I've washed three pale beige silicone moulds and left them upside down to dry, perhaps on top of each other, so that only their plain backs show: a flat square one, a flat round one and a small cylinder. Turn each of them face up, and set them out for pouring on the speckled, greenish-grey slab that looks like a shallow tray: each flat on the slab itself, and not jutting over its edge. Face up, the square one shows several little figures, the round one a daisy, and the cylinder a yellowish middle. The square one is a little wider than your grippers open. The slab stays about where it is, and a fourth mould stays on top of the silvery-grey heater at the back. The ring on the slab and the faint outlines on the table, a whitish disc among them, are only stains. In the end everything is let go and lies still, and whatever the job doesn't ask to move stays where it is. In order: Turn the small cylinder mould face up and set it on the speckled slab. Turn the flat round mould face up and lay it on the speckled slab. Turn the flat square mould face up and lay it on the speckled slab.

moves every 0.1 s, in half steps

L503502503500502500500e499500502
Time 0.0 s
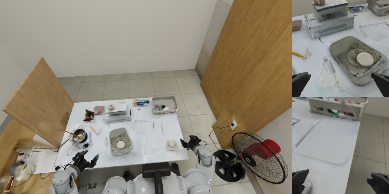C550 R580773369474557578594498533079e580760246 L405743329526559577595500468079e426737217

L514506515504508499500e494502506
L530514530507516498500e490504511
L546522544510522497500e483506517
L562524553515526495500e479508522
L578528557518530491500e478508526
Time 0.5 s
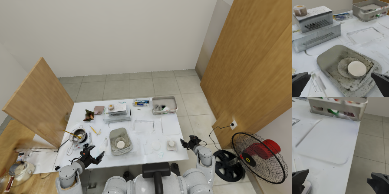C550 R580773369474557578594498533079e580760246 L416747338540550576588503452079e422738221

L590530559519534490500e475508529
L601530557519534488500e471506534
L609528551522532485500e471506534
L614528542521532482500e473504535
L612528531519528481500e473502535
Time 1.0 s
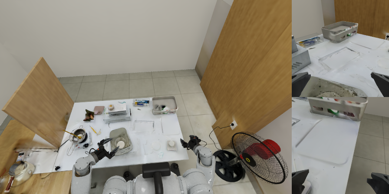C550 R580773369474557578594498533079e580760246 L443753352566528569571506430079e416739229

L607524521518524479500e475500534
L602522510514522477500e476500532
L590522504511518481500e479498531
L577520497508514482500e480498527
L562518492506510483500e484496522
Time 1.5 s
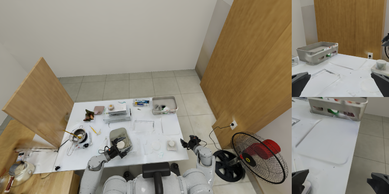C550 R580773369474557578594498533079e580760246 L465757353580507560560504420079e410738236

L548516489505508485500e488496517
L535512491504506489500e491498514
L518508496500502494500e495498509
L507504498e497498503
hold
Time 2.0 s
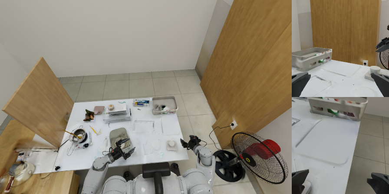C550 R580773369474557578594498533079e581760247 L471759352582500558558502418079e408738238

hold
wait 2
R491502497495486496500
R479504493493472491500
R480506491491468488500
R478508490491468488500
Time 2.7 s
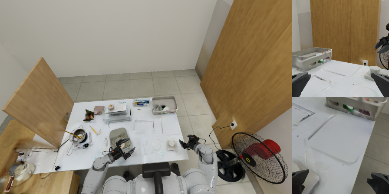C550 R576773367464562569586495550079e591757249 L471759352582500558558502418079e408738238

R480508491489468488500
R478506490489466488500
R479504493491466488500
R479504493491468488500
R479506493491468488500
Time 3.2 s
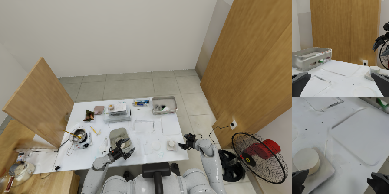C550 R570775364452572550567493574079e606749257 L471759352582500558558502418079e408738238

R477504492491466488500
R477504492491466490500
R479504493491468488500
R481504493491468488500
R479504493491466488500
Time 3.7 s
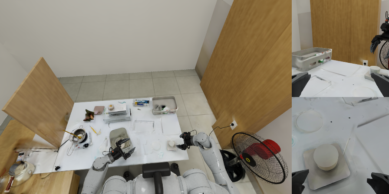C550 R564777362447580529541495591079e617741269 L471759352582500558558502418079e408738238

R488502498494482494500e534456535
R491502497496484494500e531454532
R492506493494480492500
R489504494494480492500
R494500500498488495500
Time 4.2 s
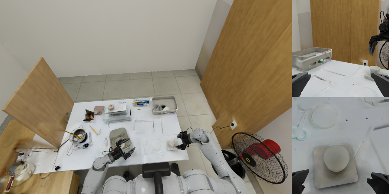C550 R561777360448584516526497597079e623732278 L471759352582500558558502418079e408738238

R494500500497490497500e515468522
R492502497497488497500e516464527
R497502497496486492500
R492500497496486494500
R494500500498488495500
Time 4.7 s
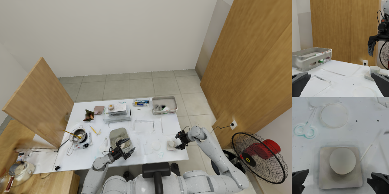C550 R559778359450586507515500599079e625727284 L471759352582500558558502418079e408738238

R497500501501494498500e505482515
Re507484505
hold
hold
hold
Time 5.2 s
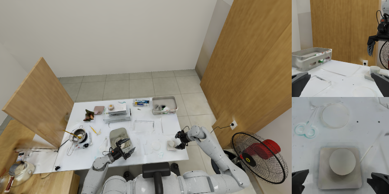C550 R558778359450586507513500599079e625726286 L471759352582500558558502418079e408738238

R487526506498500499487
R476554513498500499487
R476542508499500502493
R477534505
R475540506
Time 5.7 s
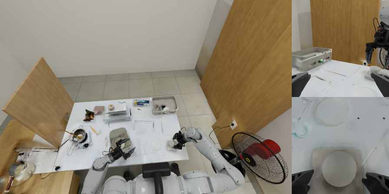C550 R554788361451587507513500599067e622731288 L471759352582500558558502418079e408738238

R478530501e492510510
R483520500e497504509
R488522504
R490516503500498500460
R496504501500500500460
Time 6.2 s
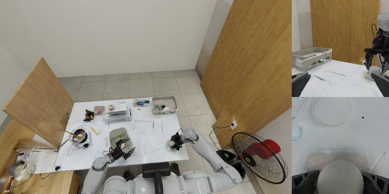C550 R551793361451587506513500599053e620733289 L471759352582500558558502418079e408738238

R499498502500500500460
R497498501500500500460
R497498501500500500460
R498500499500500500460
R500490500
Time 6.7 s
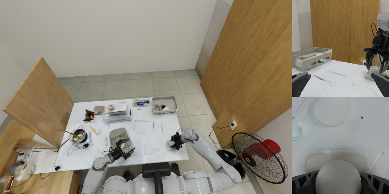C550 R551793361451587506513500599046e621733290 L471759352582500558558502418079e408738238

R500480500
R499462502
R499448504
R501464504
R501486504
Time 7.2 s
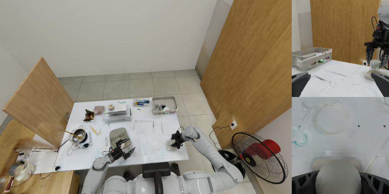C550 R551785362451587506513500599046e621731291 L471759352582500558558502418079e408738238

hold
hold
R490488499492504506490 L504500501502502501500
R482480498483508513490 L508500503503504499500
R480478503482510515490 L509500503
R480478503483510513490 L509500503503504499500
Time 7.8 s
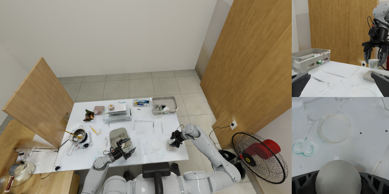C550 R548782361444583499518513598046e620732293 L473759352583498556556502417079e408739239

R478476503482510515490e498494518 L510500501505504498500
R478480503485510514490e502488518 L508502503
R486482504484510509490 L510502501503502499500
R482480502481510512490 L510500501503504499500
R480478503483508513490 L509500503503504497500
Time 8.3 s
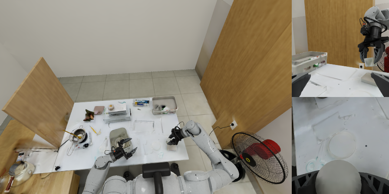C550 R543776361435575492524531592046e619732297 L475759352584495554554503416079e409741241

R480480502483508513490e499492515 L509500503503504497500
R478478501482510515490e502488513 L509502503503504499500
R486484504483510511490 L509500503504502499500
R482484502483510513490 L509500503505502498500
R475482500480510516490 L510500501503504497500
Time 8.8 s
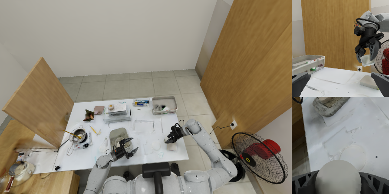C550 R537771361425564486526549583046e618732299 L478760353586492551551505414079e410743244

R478484501483508513490e499494510 L509502503
R478486501483510513490e501490509 L509500503503504499500
R480488502479512512490 L510500501505504498500
R481490500481508510490 L508500503
R477490500483508513490 L509502503503504499500
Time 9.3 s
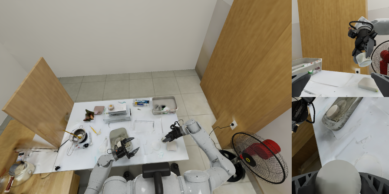C550 R532768360417552483526565571046e616733301 L480760353587489548549506413079e411746246

R474488502480510516490e495506502 L511502504
R478492501483510513490e499498502 L509500503503502499500
R481494500483510511490 L510500501503504497500
R477488500480510514490 L510502501505504498500
R479492499483508513490 L509500503
